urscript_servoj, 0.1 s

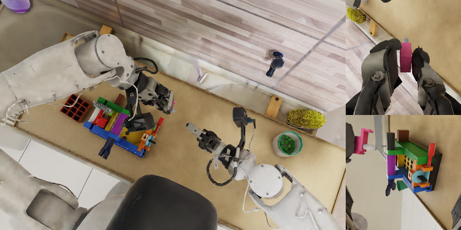R joints -117 44 122 -131 96 -8 9, 345 3 177, 28 88 -39, 5 -42 -91, 120. L joints 107 51 -118 -106 74 -24 52, 370 98 222, -3 -67 -74, -33 70 -63, 12. Camera 189 1 1060, 19 8 -98, 40 -91 0
servoj([-2.0468, 0.7692, 2.1361, -2.2877, 1.6756, -0.1434, 0.1603]) # right
rq_move(1) # right
servoj([1.8593, 0.8858, -2.0514, -1.8413, 1.2951, -0.4118, 0.9136]) # left
rq_move(229) # left

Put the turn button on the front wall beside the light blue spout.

servoj([1.8366, 0.9594, -2.0632, -1.8209, 1.4020, -0.4177, 0.9889]) # left
rq_move(255) # left
